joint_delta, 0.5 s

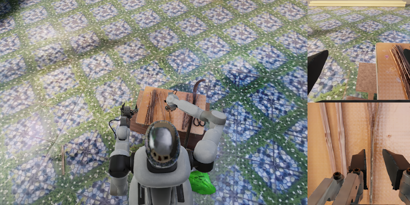R joints -3 60 -50 79 129 -38 64, 537 -122 36, 18 0 -98, 2 -100 1, 25. L joints 76 -80 -31 -116 -5 23 6, 539 212 210, 96 -14 -25, -15 -99 -1, 98. Camera -176 27 1479, 49 0 -87, -5 -100 -2

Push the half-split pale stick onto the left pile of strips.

R530506435478514526460499
